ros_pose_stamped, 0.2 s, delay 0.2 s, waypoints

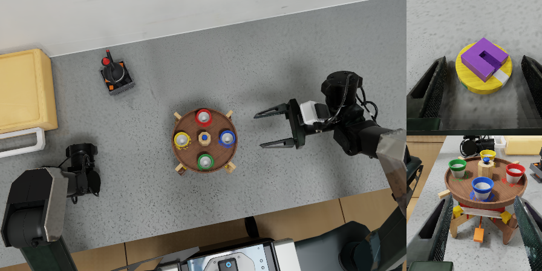R 331 -136 190, 3 99 -10, 100 -3 0, 59. L 328 465 13, 10 94 -33, 99 -11 0, 74. Camera 199 27 902, 20 -4 -98, -20 -98 0
right_pose: {position: {x: 0.3308, y: -0.1361, z: 0.1899}, orientation: {x: -0.531, y: -0.518, z: -0.481, w: 0.468}}
right_gripper: {position: 0.0590}
left_pose: {position: {x: 0.3280, y: 0.4651, z: 0.0126}, orientation: {x: -0.606, y: -0.547, z: -0.430, w: 0.384}}
left_gripper: {position: 0.0745}

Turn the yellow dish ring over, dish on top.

right_pose: {position: {x: 0.3312, y: -0.1362, z: 0.1882}, orientation: {x: -0.533, y: -0.516, z: -0.478, w: 0.470}}
right_gripper: {position: 0.0598}
left_pose: {position: {x: 0.3270, y: 0.4707, z: 0.0098}, orientation: {x: -0.607, y: -0.549, z: -0.429, w: 0.384}}
left_gripper: {position: 0.0756}
